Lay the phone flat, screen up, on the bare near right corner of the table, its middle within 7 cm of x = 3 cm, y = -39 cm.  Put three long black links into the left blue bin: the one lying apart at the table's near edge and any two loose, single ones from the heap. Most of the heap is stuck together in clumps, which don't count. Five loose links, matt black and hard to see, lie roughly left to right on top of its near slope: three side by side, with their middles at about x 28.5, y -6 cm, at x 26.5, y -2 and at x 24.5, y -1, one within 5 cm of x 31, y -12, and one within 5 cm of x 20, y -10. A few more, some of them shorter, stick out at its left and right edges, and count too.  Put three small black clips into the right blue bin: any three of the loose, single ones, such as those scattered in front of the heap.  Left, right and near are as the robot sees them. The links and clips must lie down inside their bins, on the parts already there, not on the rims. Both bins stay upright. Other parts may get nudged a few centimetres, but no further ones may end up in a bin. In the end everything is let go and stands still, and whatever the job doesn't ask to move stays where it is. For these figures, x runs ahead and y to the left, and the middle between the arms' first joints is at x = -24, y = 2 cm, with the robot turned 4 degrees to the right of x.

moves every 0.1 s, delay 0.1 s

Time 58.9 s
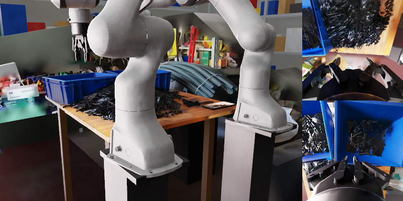C513 R474538640495600503584502555020e553446550 L426526547500600500562500422085e481418450

R522505435
R523507435500499499500e532464471
R525510435500499499500e533469474
R525516437500499499500
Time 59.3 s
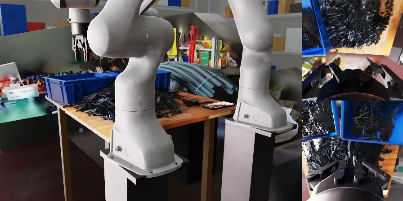C513 R482540617497600503583501556020e562432538 L426526547500600500562500422085e481418450

R524518438500498499500
R524519438
R525518439500499499500
R526519439499499500500
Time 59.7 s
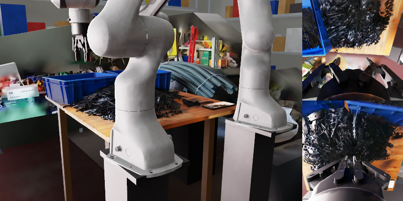C513 R492548591499600502582500558020e573424529 L426526547500600500562500422085e481418450

R525519439499498500500
R524522439
R524524439500499499500
R521527445
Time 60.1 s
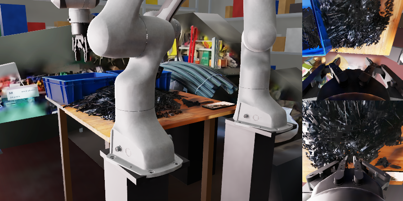C513 R503557566500600500581500559020e581420523 L426526547500600500562500422085e481418450

R519527451
R514522464
R511517473
R504507489
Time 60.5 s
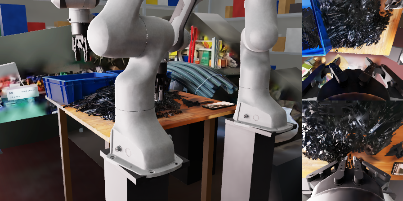C513 R510567548500600500581500559020e582419520 L426526547500600500562500422085e481418450

R501502496
hold
hold
R502500498
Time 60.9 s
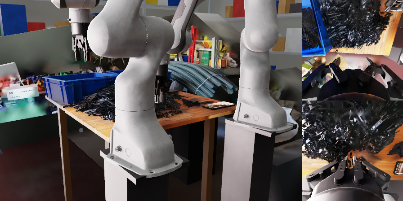C513 R510568546500600500581500559020e581419520 L426526547500600500562500422085e481418450

R502500498
hold
hold
hold
hold
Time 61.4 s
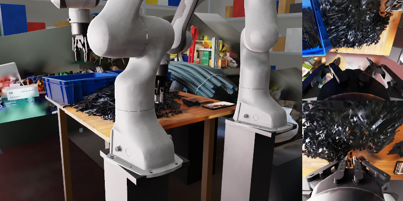C513 R511568546500600500580500559020e580420520 L426526547500600500562500422085e481418450

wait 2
R500509502
R499517503
R499523503
R498521501
R498515500
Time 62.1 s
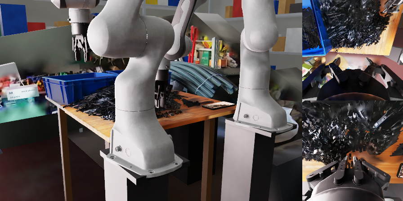C513 R511575547500600500581500559020e574422521 L426526547500600500562500422085e481418450

R498512501
R498511501
R498510501
R499507500
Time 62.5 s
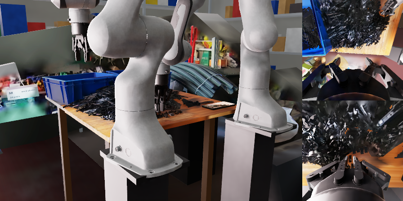C513 R511579547500600500581500559020e570424522 L426526547500600500562500422085e481418450

R499504501
R499502501
R499501501
R499501500500499500480
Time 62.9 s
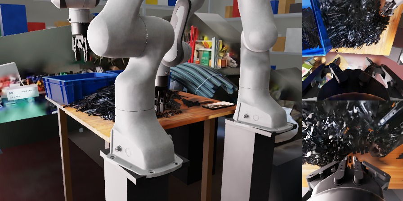C513 R511580547500600500581500559020e568424522 L426526547500600500562500422085e481418450

R499501500500499500480
R499501500500500500484
R499502501500500500491
R499499500500500500491
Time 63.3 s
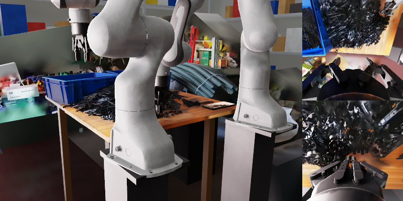C513 R511580547500600500580500560009e569424522 L426526547500600500562500422085e481418450

R500496500500500500491
R500488500
R501480500
R502473500
R503472499
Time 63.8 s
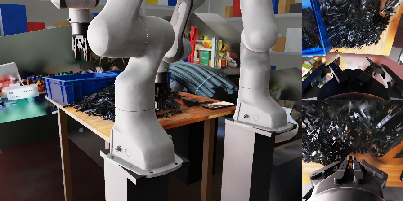C513 R510575547499600500580501560009e573422521 L426526547500600500562500422085e481418450

R502483499
R502495499
R502503500
hold
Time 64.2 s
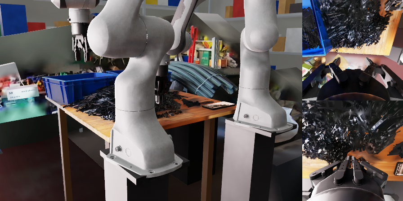C513 R511570547500600500580500560009e580420520 L426526547500600500562500422085e481418450

hold
hold
hold
R498490511
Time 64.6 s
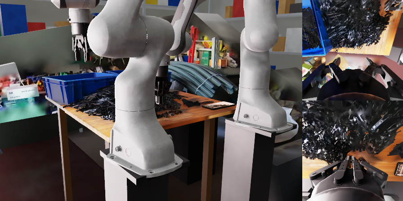C513 R510570547500600500580500560009e581420520 L426526547500600500562500422085e481418450

R496482522
R492471540
R490467549
R488468556501499500491
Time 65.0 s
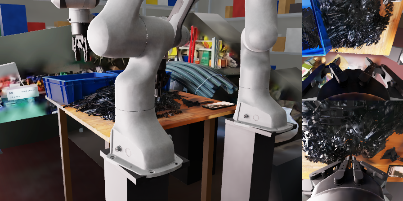C513 R507559561499600500581501559009e584419522 L426526547500600500562500422085e481418450

R487471558
R487478560
R485483562501500500491
R484485563
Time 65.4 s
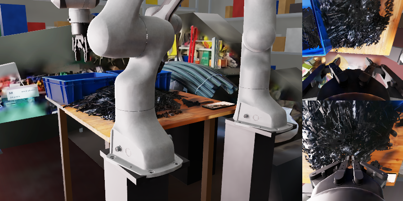C513 R502548587498600502580500560009e581420526 L426526547500600500562500422085e481418450

R485485561
R484485562
R483486564500499500491
R484489564
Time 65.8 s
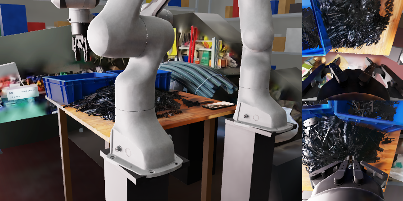C513 R496542610498600503580500560009e572425533 L426526547500600500562500422085e481418450

R485491564500500501491
R486494565
R486497565
R487501566500499500491
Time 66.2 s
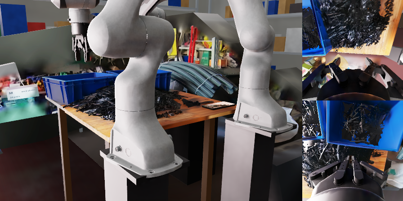C513 R491538637497600505580500560009e562435545 L426526547500600500562500422085e481418450

R486503566e484545546
R488513558500500501491e489548544
R490521550
R491535532
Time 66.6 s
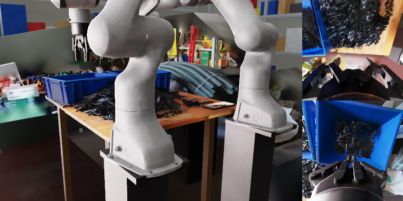C513 R487543665497600506580499560009e554455562 L426526547500600500562500422085e481418450

R490542518
R494545509
R495544507
R496536504
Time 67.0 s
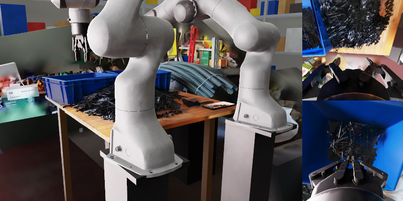C513 R485561670497600505580499560009e551469569 L426526547500600500562500422085e481418450

R497528503
R498518502
R499515502
R499510501
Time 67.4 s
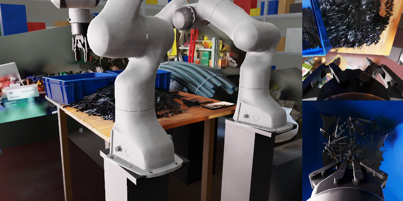C513 R484569671497600505580499560009e550475571 L426526547500600500562500422085e481418450

R499505501
R499500500500500501515
R499500500500500501515
R500501499500500501514
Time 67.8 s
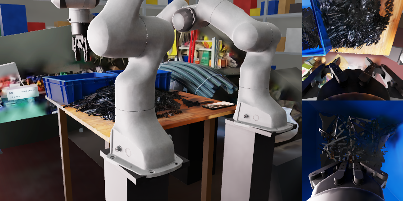C513 R484570671497600506580499560014e550476571 L426526547500600500562500422085e481418450

R500502499499500501505
hold
hold
hold
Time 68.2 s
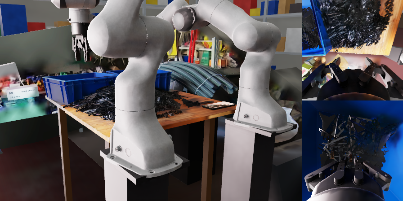C513 R484571671496600505580500560024e550476571 L426526547500600500562500422085e481418450

hold
hold
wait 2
R500488499
R501476498
